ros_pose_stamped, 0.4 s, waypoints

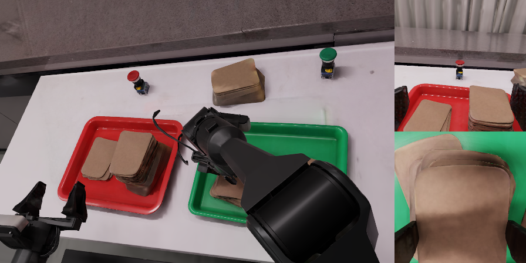R 276 -48 57, 8 -2 -100, -16 -99 1, 84. L 179 290 193, 100 1 -8, 2 -100 4, 100. Camera 10 -212 716, 46 34 -82, 14 -94 -31
right_pose: {position: {x: 0.2764, y: -0.0478, z: 0.0570}, orientation: {x: 0.996, y: -0.082, z: 0.043, w: 0.007}}
right_gripper: {position: 0.0839}
left_pose: {position: {x: 0.1789, y: 0.2903, z: 0.1934}, orientation: {x: 0.734, y: 0.021, z: 0.679, w: 0.009}}
left_gripper: {position: 0.0998}

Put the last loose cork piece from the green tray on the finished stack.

right_pose: {position: {x: 0.2777, y: -0.0493, z: 0.0551}, orientation: {x: 0.995, y: -0.082, z: 0.048, w: 0.011}}
right_gripper: {position: 0.0998}
